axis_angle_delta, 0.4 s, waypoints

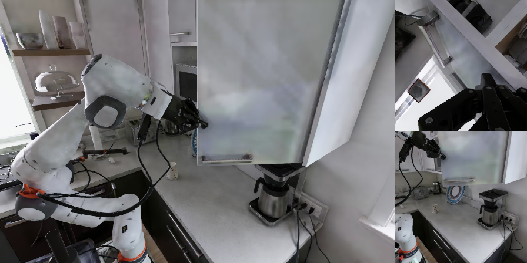R 232 -216 667, 81 -17 -56, 54 60 60, 0. Camera -135 -655 897, 56 72 -40, 79 -62 0

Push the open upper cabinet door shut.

position: 3.7 5.1 -1.9; rotation: 0.35 -0.63 0.70 1.2
